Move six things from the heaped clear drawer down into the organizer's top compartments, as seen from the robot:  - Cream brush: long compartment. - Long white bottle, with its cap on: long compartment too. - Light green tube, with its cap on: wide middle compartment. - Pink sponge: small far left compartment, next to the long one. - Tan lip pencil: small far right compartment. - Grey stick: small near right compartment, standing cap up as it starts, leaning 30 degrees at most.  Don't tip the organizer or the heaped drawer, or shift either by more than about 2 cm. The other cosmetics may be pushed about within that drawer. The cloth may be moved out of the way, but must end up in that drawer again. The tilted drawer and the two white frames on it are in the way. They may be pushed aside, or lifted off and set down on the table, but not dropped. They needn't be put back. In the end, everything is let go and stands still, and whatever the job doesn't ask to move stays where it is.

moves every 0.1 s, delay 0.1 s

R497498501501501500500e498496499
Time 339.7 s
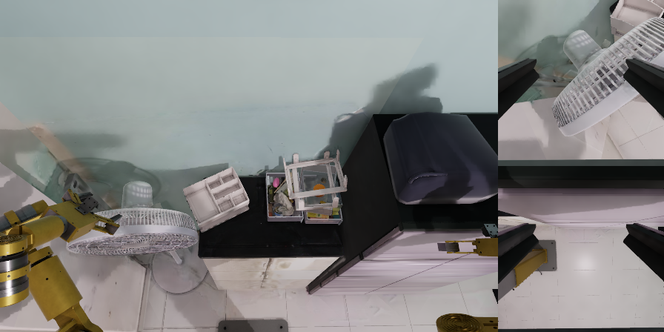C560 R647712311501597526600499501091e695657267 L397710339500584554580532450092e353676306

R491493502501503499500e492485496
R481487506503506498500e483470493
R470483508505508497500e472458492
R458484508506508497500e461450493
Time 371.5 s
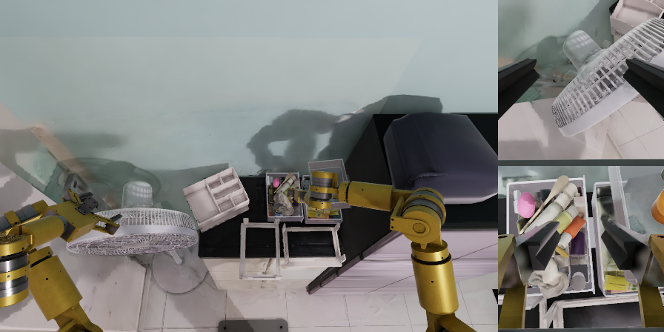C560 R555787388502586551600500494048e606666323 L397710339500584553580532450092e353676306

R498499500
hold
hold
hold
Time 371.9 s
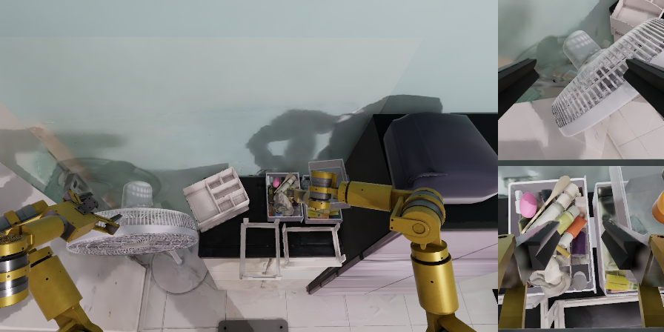C560 R555786388502586551600500494048e605666323 L397710339500584553580532450092e353676306

R500500500500499500508
R500500500500499500508
R500500500500500500506
hold
hold
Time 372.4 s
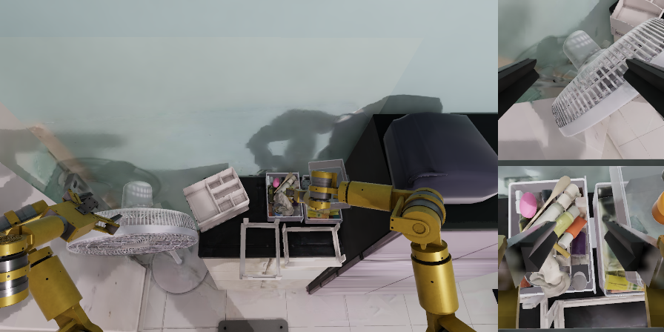C560 R555786388502586551600500495055e605667323 L397710339500584553580532450092e353676306

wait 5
R499500499499500499500e499501500
R496501497497498497500e494503500
R491502494495495495500e488504499
R485503491494492494500e483506498
R480503488492491495500e481508497
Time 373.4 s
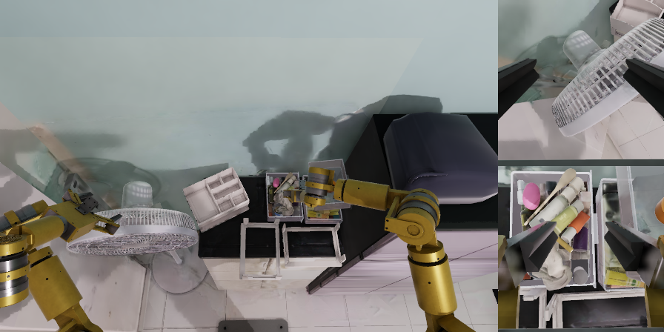C560 R551787386504589545600493503055e601668323 L397710339500584553580532450092e353676306

R477503486492490495500e480509497
R475502487493490496500e481509497
R477502487494491498500e484507497
R486501492496495499500e491504498
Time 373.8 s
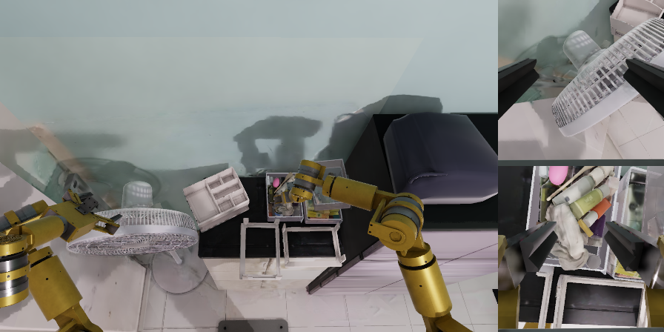C560 R542788380504593536598489519055e595671321 L397710339500584553580532450092e353676306

R495500497e496502499
hold
hold
hold
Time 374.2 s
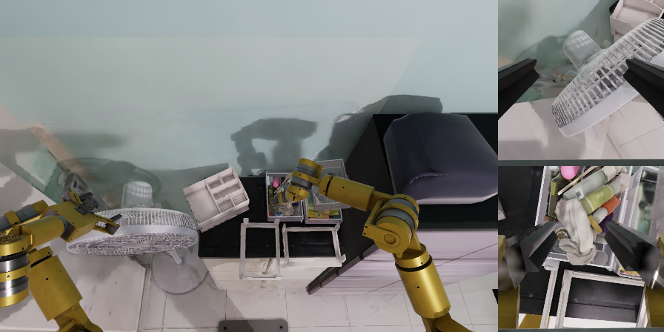C560 R540787379504594534597489520055e593673321 L397710339500584553580532450092e353676306

hold
R500510500e500505501
R500527500e497515504
R501531499e497517504
R501518498e499510502
R500505499
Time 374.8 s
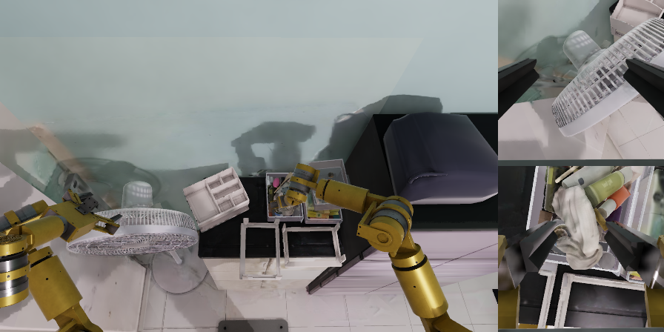C560 R541797378504594534597488520055e592677322 L397710339500584553580532450092e353676306

hold
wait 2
R500500500500500500495
R501500500500500500495
R500500500500500500492
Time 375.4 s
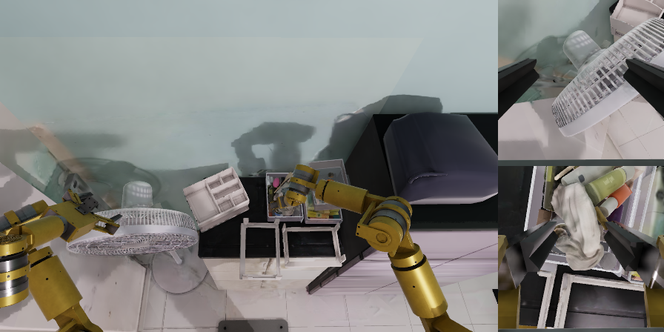C560 R541797379504594534597488520051e592677322 L397710339500584553580532450092e353676306

R500500500500500500492
R500500500500500500492
R500500500500500500492
R500500500500500500492
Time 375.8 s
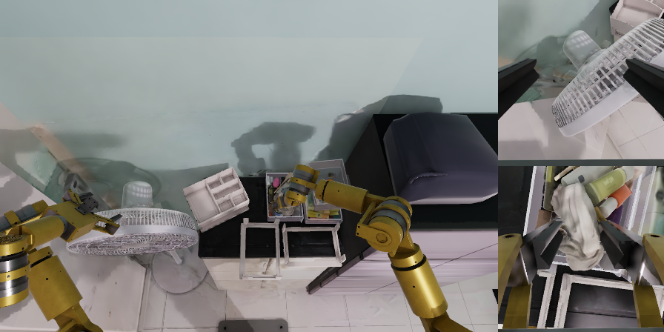C560 R541797379504594534597488520041e592677322 L397710339500584553580532450092e353676306

R500500500500500500492
R500500500500500500492
R500500500500500500492
R500500500500500500492
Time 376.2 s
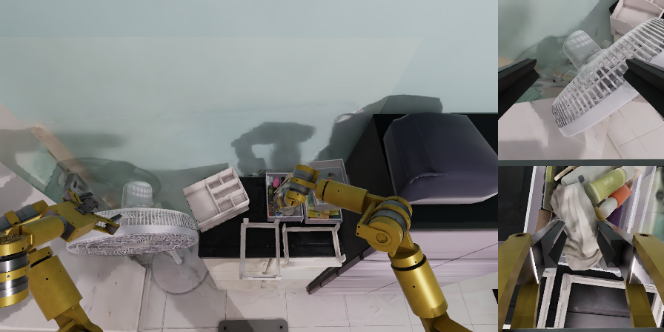C560 R541797379504594534597488520034e592677322 L397710339500584553580532450092e353676306

R500500500500500500495
R500500500500500500495
R500500500500500500506
hold
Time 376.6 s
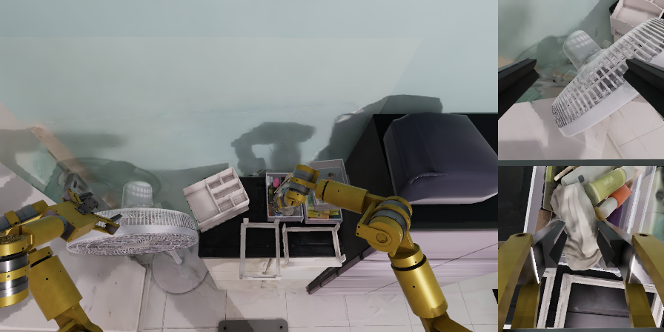C560 R541797379504594534597488520033e592677322 L397710339500584553580532450092e353676306

hold
hold
R499482497e503487497
R496448491e506466491
R495438491e507460488
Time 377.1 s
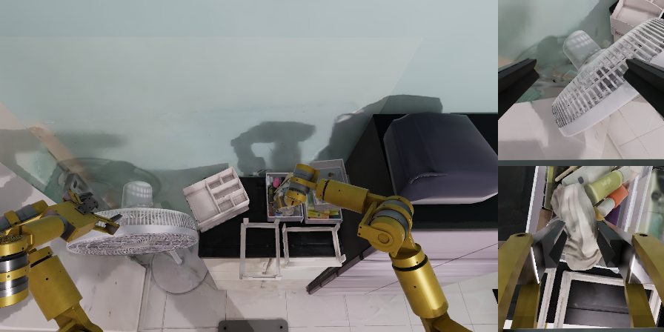C560 R540788376505594533597488520033e592673321 L397710339500584553580532450092e353676306

R496464498e504477492
R498490502
hold
hold
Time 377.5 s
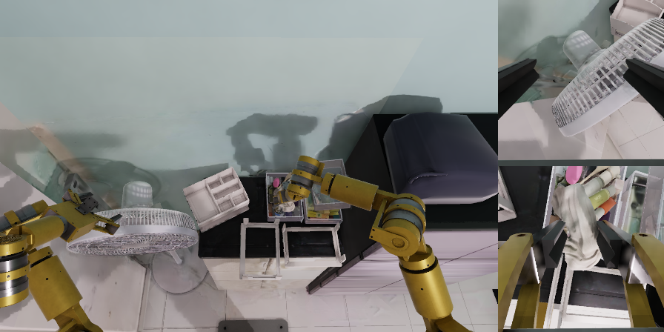C560 R539779376504594535597489520033e594666319 L397710339500584553580532450092e353676306

hold
R502500500500499500500e503498500
R505501501501497499500e506495500
R511502502502494499500e509491499
R515503501503491498500e515485498
R520503499504489498500e518482497
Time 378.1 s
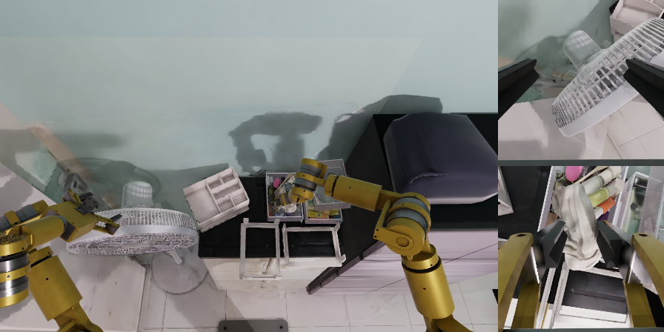C560 R543780376502593537595486528033e597662318 L397710339500584553580532450092e353676306

R522504493503486498500e521480496
R524504488502485498500e523479495
R524505481501484498500e524479494
R524506473500483499500e525479492
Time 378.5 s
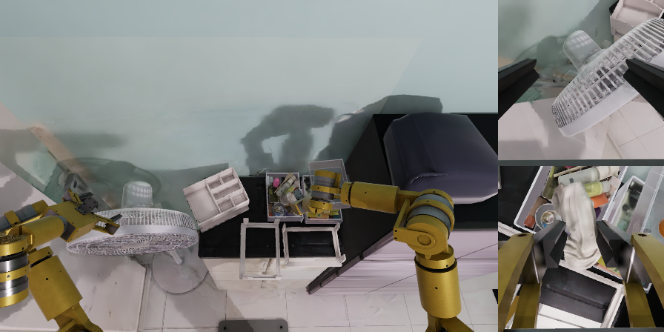C560 R551783371496592540586482548032e606654317 L397710339500584553580532450092e353676306

R523507467499483500500e526479491
R523507461498484500500e525481491
R521507458497485500500e523484491
R517506458496486501500e521486491
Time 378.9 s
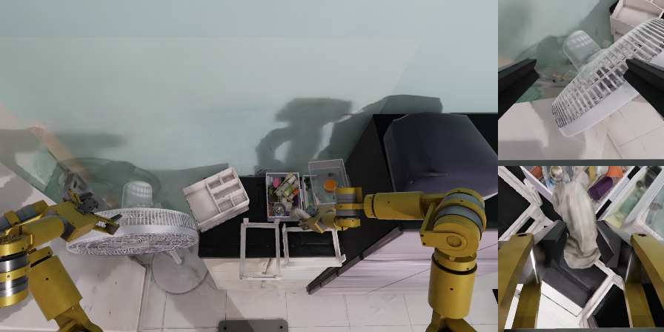C560 R559787357488592536573484566032e614648314 L397710339500584553580532450092e353676306

R514504462496489501500e518488492
R511502471497492501500e514491494
R506501482499495501500e509495496
R503500493e504498498
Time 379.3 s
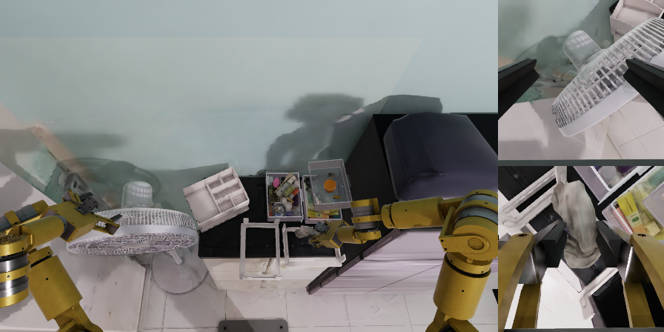C560 R565789343481594530562488578032e620644311 L397710339500584553580532450092e353676306

hold
hold
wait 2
R501505502e500504503
R503517504e493511509
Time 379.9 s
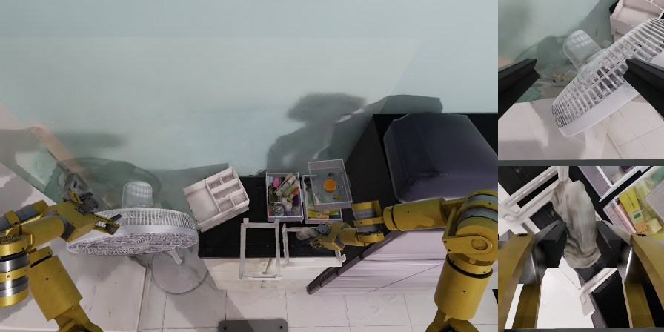C560 R565789342481594530561487578032e620645312 L397710339500584553580532450092e353676306

R503531504500501499500e483520514
R503541501e475527518
R500544495e473530517
R499540491499498500500e477527514
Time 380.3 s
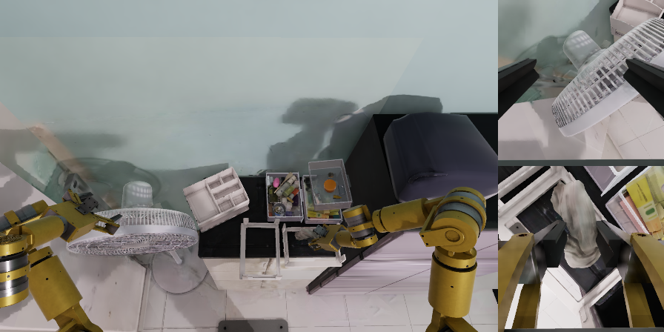C560 R566803344482593531563487577032e614652317 L397710339500584553580532450092e353676306

R498527491e485518508
R501511495499499499506e494507503
R500503498
R499503499
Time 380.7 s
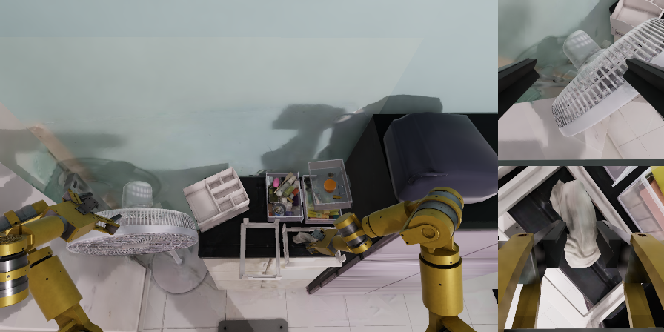C560 R565809343481593530563488577032e609657319 L397710339500584553580532450092e353676306

R500503499
R500503499
R502509495e498507504
R502505496
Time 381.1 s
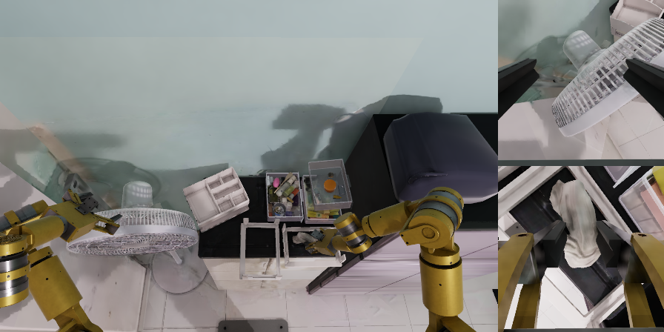C560 R564808344480593531562488578033e609657319 L397710339500584553580532450092e353676306

R504508495e499505503
R502505496
R501501499
hold
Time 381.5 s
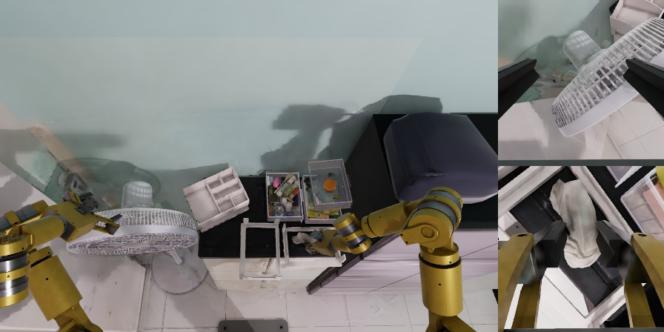C560 R564809343480593530562488578033e609658319 L397710339500584553580532450092e353676306

hold
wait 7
R500501499499500500536
R500501499499500500535
R501501500500500500525
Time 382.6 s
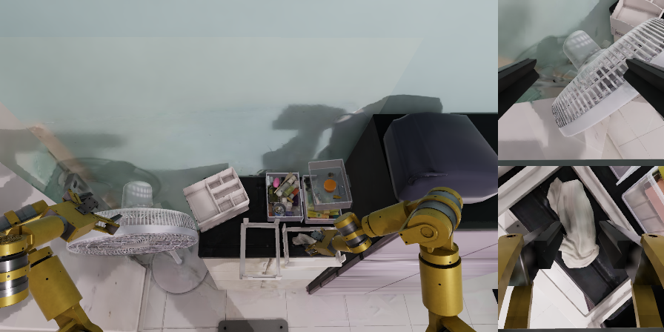C560 R565810342481594529561489578060e609658320 L397710339500584553580532450092e353676306

R501500500500500500507
hold
hold
hold
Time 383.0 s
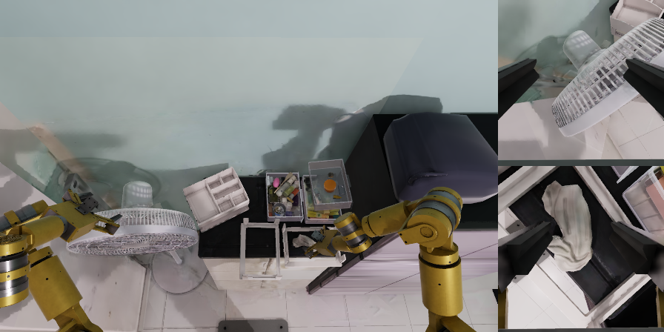C560 R565810342481594529561489578066e609657319 L397710339500584553580532450092e353676306

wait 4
R500498500e501498499
R502490501e504492496
R504480502501500499500e507483491
R504471504e510476486
R501466503e512473483
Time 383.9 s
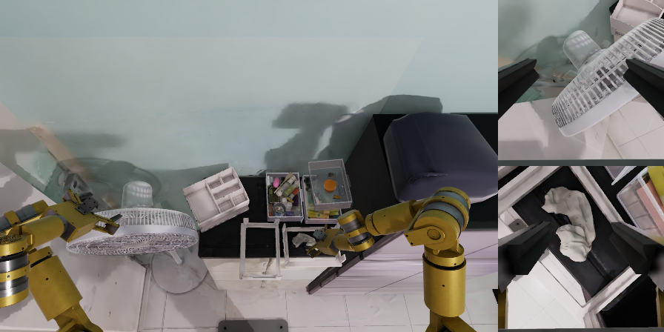C560 R566803342482594529561488579066e612652316 L397710339500584553580532450092e353676306

R499464503e513473482
R496467502e512476482
R495473502e510481485
R497483501500500502500e506488490
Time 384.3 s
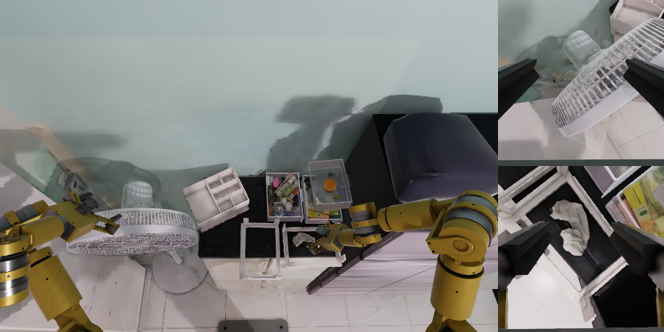C560 R565790342482594529561488578066e616643310 L397710339500584553580532450092e353676306

R498492501e504494495
R501498502
hold
hold
